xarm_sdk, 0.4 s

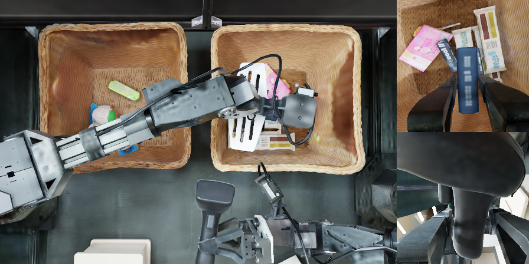R -53 9 240, -1 100 -2, -1 -2 -100, 37. L 185 -102 177, -1 -44 -90, -99 12 -4, 22. Camera 115 20 801, 5 0 -100, 1 -100 0
right.set_servo_cartesian([-52.6, 8.8, 240.3, -91.0, 0.4, 0.7])
right.set_gripper_position(509)
left.set_servo_cartesian([185.0, -101.7, 176.9, -177.2, -25.9, -98.1])
left.set_gripper_position(294)

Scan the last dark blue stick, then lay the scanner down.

right.set_servo_cartesian([-52.4, 8.7, 240.1, -91.1, 0.3, 0.8])
right.set_gripper_position(0)
left.set_servo_cartesian([173.3, -108.2, 101.7, -179.7, -20.5, -92.2])
left.set_gripper_position(0)
